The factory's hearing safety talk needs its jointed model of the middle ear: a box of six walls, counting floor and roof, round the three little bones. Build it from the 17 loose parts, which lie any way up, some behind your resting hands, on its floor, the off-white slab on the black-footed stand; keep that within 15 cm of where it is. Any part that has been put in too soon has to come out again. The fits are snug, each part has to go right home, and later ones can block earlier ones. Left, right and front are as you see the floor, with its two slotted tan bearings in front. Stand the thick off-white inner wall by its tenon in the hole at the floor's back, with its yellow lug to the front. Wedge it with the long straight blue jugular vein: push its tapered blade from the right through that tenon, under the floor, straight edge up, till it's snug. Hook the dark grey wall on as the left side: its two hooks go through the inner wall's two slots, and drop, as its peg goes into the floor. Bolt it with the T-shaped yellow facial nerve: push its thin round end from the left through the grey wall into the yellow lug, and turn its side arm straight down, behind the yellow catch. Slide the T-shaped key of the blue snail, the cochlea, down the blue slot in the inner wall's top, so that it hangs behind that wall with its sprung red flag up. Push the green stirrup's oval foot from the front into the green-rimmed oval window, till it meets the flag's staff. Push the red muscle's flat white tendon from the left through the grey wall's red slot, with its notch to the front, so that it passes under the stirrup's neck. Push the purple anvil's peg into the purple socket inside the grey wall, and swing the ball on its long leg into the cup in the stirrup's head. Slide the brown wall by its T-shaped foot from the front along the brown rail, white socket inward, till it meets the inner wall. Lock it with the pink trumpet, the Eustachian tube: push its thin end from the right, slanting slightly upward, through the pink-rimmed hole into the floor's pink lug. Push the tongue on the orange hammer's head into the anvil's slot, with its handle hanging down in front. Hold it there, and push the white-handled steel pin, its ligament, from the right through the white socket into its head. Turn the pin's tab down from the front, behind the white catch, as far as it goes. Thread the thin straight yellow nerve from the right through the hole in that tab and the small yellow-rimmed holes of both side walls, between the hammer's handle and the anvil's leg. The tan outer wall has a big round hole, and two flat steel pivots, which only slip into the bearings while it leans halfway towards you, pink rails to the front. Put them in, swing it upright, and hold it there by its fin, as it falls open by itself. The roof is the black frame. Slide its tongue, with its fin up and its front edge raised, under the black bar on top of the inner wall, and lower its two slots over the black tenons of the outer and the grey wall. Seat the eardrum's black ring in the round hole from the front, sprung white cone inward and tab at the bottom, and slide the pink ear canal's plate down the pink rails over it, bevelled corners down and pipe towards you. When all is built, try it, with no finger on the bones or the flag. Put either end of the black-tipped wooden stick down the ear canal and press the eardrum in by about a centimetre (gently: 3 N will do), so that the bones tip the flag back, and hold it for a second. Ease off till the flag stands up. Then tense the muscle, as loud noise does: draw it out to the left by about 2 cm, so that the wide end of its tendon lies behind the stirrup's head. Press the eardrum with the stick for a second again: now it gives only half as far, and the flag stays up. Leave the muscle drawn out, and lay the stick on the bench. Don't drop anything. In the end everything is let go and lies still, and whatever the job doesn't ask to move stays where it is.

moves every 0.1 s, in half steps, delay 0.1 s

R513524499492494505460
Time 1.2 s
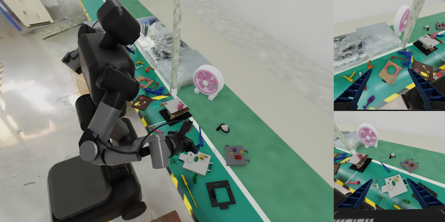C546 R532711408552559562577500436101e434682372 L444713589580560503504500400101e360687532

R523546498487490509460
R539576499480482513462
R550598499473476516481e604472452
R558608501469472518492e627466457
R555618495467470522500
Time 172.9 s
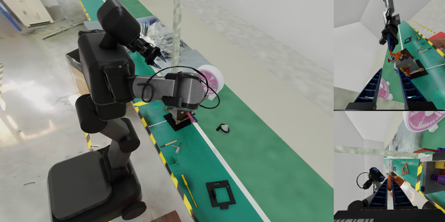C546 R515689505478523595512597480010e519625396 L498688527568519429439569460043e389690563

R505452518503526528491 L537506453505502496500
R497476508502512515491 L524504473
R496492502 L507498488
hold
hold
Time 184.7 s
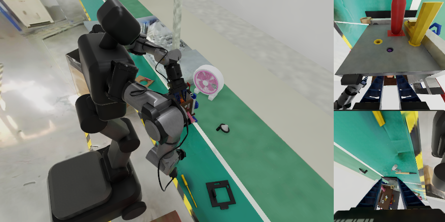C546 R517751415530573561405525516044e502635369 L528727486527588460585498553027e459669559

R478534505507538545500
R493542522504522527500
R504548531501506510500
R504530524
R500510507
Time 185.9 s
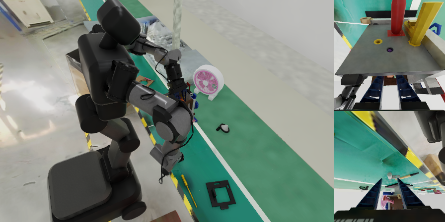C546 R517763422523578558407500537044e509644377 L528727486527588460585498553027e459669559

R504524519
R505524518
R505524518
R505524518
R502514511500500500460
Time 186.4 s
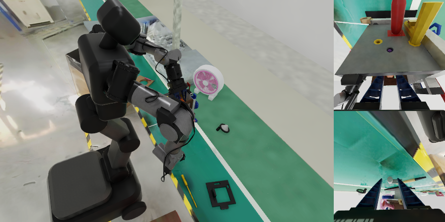C546 R519769427523578558407500537044e512649381 L528727486527588460585498553027e459669559

R501504503500500500460
R500500500498500499470
R500500500498500499486e505500508
R500500500500500500486e505500508
R498500499500498500486
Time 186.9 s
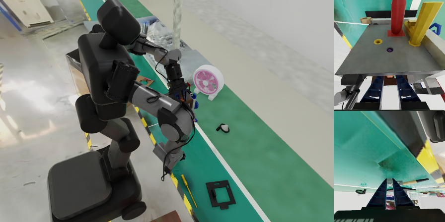C546 R519770428523579557407501537015e513650382 L528727486527588460585498553027e459669559

R499482497
R501466498
R503456499
R502454501
R502472501
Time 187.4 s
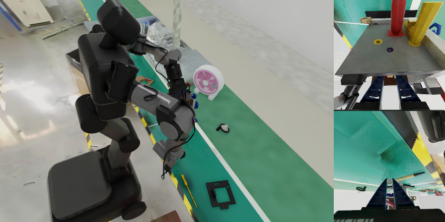C546 R519764428523579557407501536015e512645381 L528727486527588460585498553027e459669559

R502488501
hold
hold
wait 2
R516482512503488492490
R532462525504474486490
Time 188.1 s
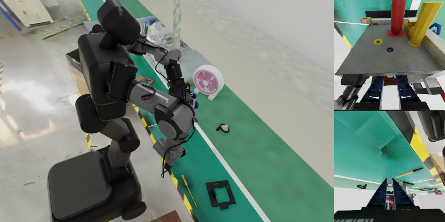C546 R519761428523578558406502534015e511641379 L528727486527588460585498553027e459669559

R558434539507460478490
R572416550510448473490
R584410562512440474490
R584410570511436479490
R582416576507434481490
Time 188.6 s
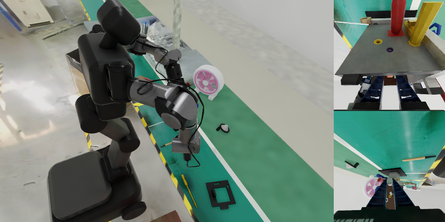C546 R532743440507570571402516493015e514631385 L528727486527588460585498553027e459669559

R578424575503434483490
R556444569500448486490
R534462562498462489490
R502482553499480494490
R485494550499494497490e500486512
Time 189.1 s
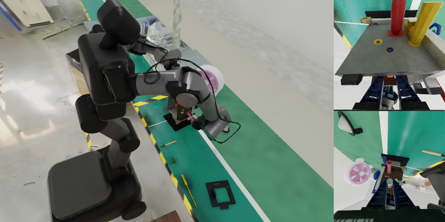C546 R545729457482569570416527452015e522627405 L528727486527588460585498553027e459669559

R483498530e498492496
R495494516
R501498503
hold
hold
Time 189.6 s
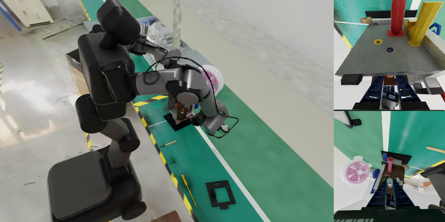C546 R543728462481569570417527451015e522625406 L528727486527588460585498553027e459669559

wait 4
R498498503
R497500505
R495500504
R495500504
R496500507
R496500507
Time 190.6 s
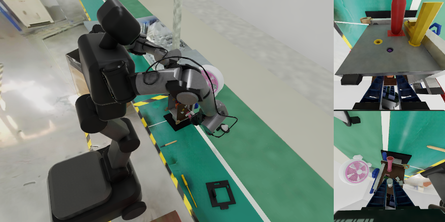C546 R542728463481569570417527451015e522625406 L528727486527588460585498553027e459669559

R496498507502500501490
R496498507
R497500508
R497502505
R497500505
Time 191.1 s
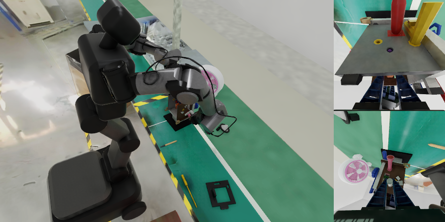C546 R541728464481569570417527451015e522624406 L528727486527588460585498553027e459669559

R496500507
R497500508
R496500507
R496500507
R496500507
